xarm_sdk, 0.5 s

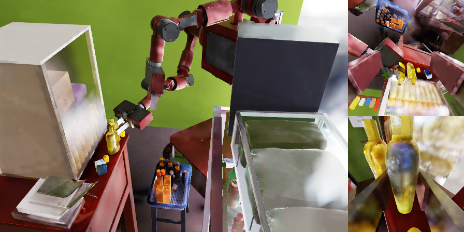R 733 95 812, 93 27 -23, 28 -96 -1, 28. L 597 176 943, 14 -2 -99, 37 93 3, 70. Camera 1019 955 1481, -46 -69 -56, -83 56 0
right.set_servo_cartesian([732.8, 95.3, 811.9, -177.4, -76.9, 13.7])
right.set_gripper_position(259)
left.set_servo_cartesian([597.5, 175.9, 943.1, 178.0, 8.1, 158.0])
left.set_gripper_position(649)

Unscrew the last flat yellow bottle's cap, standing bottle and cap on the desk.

right.set_servo_cartesian([733.0, 94.4, 807.4, -177.4, -77.0, 13.6])
right.set_gripper_position(429)
left.set_servo_cartesian([597.6, 175.9, 943.0, 178.0, 8.1, 158.0])
left.set_gripper_position(646)
